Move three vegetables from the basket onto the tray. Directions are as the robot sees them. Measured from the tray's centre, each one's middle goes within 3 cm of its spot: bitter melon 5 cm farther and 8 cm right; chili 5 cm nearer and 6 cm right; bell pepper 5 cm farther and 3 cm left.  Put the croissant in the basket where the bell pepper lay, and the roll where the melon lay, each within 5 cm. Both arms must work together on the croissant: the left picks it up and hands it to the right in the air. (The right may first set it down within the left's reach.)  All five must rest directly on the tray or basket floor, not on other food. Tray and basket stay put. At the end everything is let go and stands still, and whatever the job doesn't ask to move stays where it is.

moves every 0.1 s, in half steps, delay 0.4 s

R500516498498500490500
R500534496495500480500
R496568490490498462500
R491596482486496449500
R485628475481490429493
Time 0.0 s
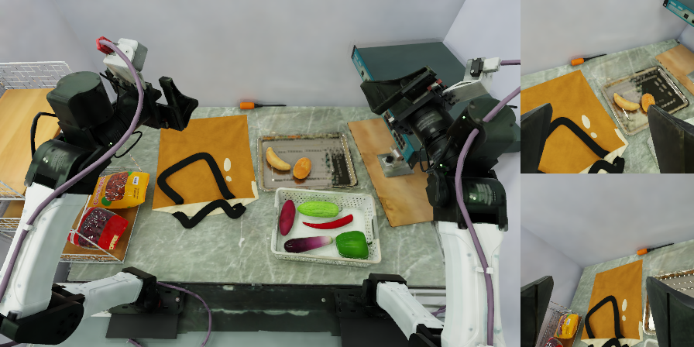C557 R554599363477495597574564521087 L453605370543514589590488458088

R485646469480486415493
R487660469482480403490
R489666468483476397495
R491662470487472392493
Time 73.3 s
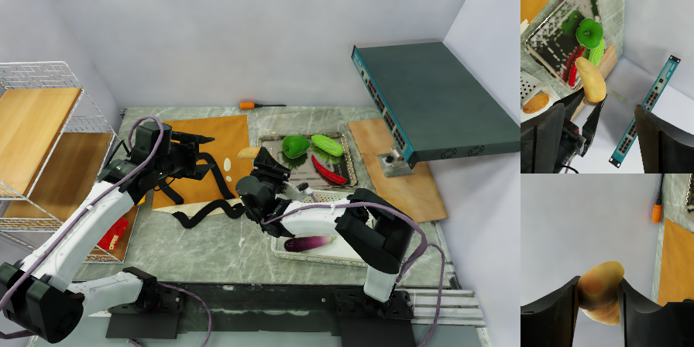C557 R500671380530510595497599490031 L459658371533560573507421561064

R604606401398450407490 L499504488
R598594399398446417490 L499504488
R588574404399442435490 L500502490
R582560406402438448490 L500502490
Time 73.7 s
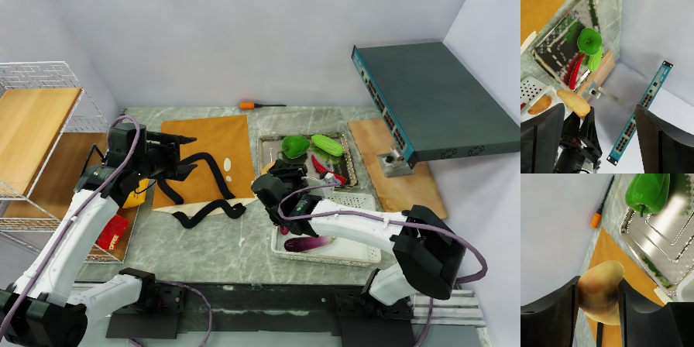C557 R514676371526530592541583461031 L451656369532559574506421561064

R578554408404436462490 L500502492
R574552407405432472490 L500500494
R568550411407428484490
R564546415412428496490
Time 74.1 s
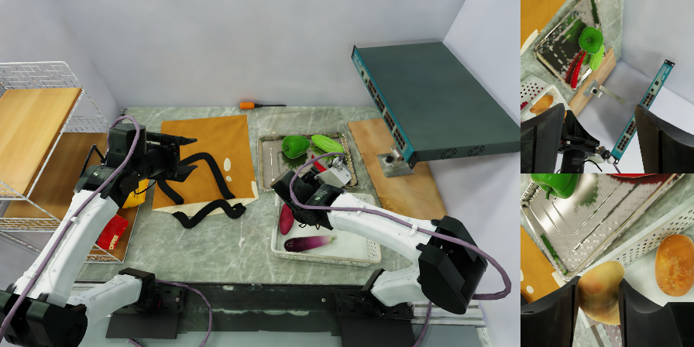C557 R529690360527560575573538444031 L451656369532560573507421561064

R563548425420432510490
R561552433427436517490
R554562448441448523490
R546568456451458522490
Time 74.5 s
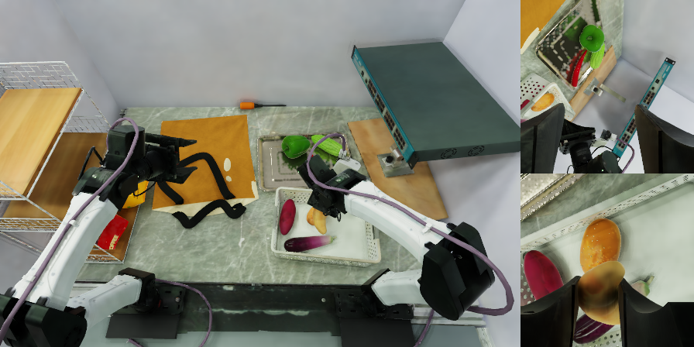C557 R541697351523583551587506451031 L451656368533559573507421561064

R530572463467470520490
R519576469477480515490
R505566478486486511490
R497556486494492508490
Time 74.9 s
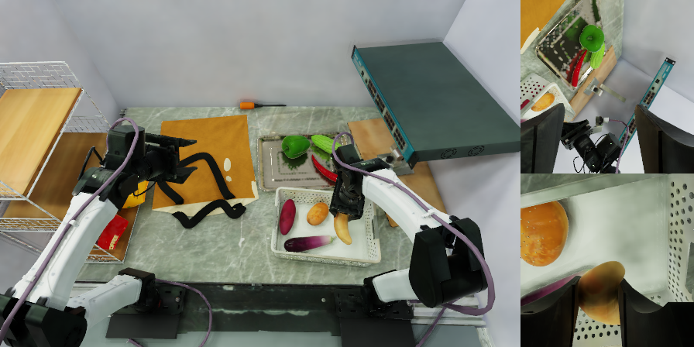C557 R556704344510597521595496469031 L451656368533559573507421561064

R493540488496494506490
R493530486496496506490
R493522486496496506490
R493518486496496506490
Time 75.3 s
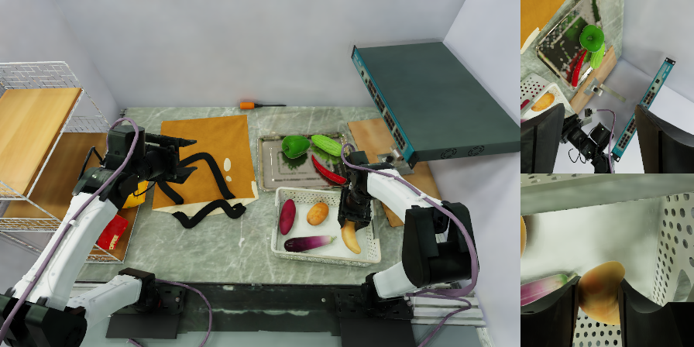C557 R560713340505600508597497476031 L451656368533559573507421561064

R495514484494496506490
R495514484494496506490
R495512484494496506490
R493512484496494504490
